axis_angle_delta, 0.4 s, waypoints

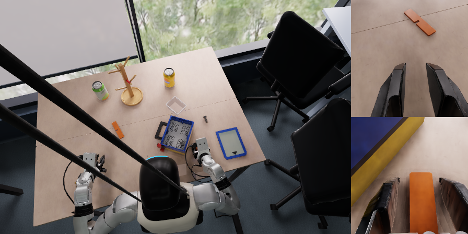R 272 -170 9, 80 13 -59, 16 -99 0, 45. L 238 290 101, 83 -15 -54, -18 -98 0, 22. Camera -87 -39 1041, 46 -3 -89, -11 -99 -2

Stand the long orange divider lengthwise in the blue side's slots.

right gripper: 0.0
left position: 0.0 0.0 0.0; rotation: -0.67 0.10 0.74 0.1; gripper: 2.1
